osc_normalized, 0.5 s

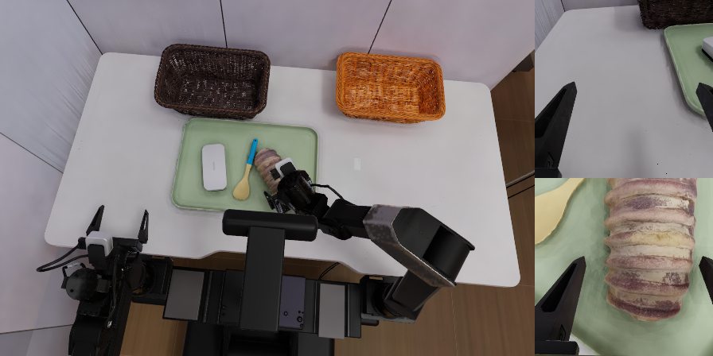R 249 -23 35, 56 40 -73, 58 -81 0, 87. L 127 332 107, 99 2 -11, 1 -100 -6, 94. Camera -41 2 872, 34 1 -94, 9 -100 2

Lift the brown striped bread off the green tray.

[-0.003, 0.011, 0.002, 0.012, -0.003, 0.008, 0.63, 0.000, 0.000, 0.000, 0.000, 0.000, 0.000, -1.00]
